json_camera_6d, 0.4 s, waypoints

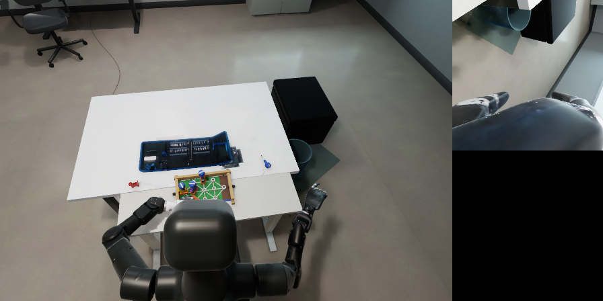R 466 201 1220, 36 -25 90, 13 -94 -32, 48, tips -34 81 169, -36 148 180, -33 94 115, -52 94 112, -70 99 108. L -172 266 1282, 47 -30 83, 83 47 -30, 49, tips 3 84 165, 5 152 179, 14 99 111, 32 102 111, 50 107 111. Camera 1237, 2 -57 -82
{"right": {"position": [0.466, 0.201, 1.220], "rotation": [-0.923, -0.231, 0.307, 0.131, -0.940, -0.316], "gripper": 0.048, "thumb": [-0.034, 0.081, 0.169], "index": [-0.036, 0.148, 0.180], "middle": [-0.033, 0.094, 0.115], "ring": [-0.052, 0.094, 0.112], "little": [-0.070, 0.099, 0.108]}, "left": {"position": [-0.172, 0.266, 1.282], "rotation": [0.294, -0.831, -0.473, 0.831, 0.467, -0.303], "gripper": 0.049, "thumb": [0.003, 0.084, 0.165], "index": [0.005, 0.152, 0.179], "middle": [0.014, 0.099, 0.111], "ring": [0.032, 0.102, 0.111], "little": [0.050, 0.107, 0.111]}}

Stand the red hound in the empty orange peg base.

{"right": {"position": [0.466, 0.201, 1.220], "rotation": [-0.923, -0.232, 0.307, 0.131, -0.940, -0.316], "gripper": 0.052, "thumb": [-0.034, 0.081, 0.169], "index": [-0.036, 0.147, 0.180], "middle": [-0.033, 0.094, 0.115], "ring": [-0.052, 0.094, 0.112], "little": [-0.070, 0.099, 0.108]}, "left": {"position": [-0.176, 0.266, 1.271], "rotation": [0.294, -0.831, -0.473, 0.831, 0.467, -0.303], "gripper": 0.064, "thumb": [0.003, 0.082, 0.166], "index": [0.005, 0.158, 0.179], "middle": [0.014, 0.099, 0.111], "ring": [0.032, 0.102, 0.111], "little": [0.050, 0.107, 0.110]}}
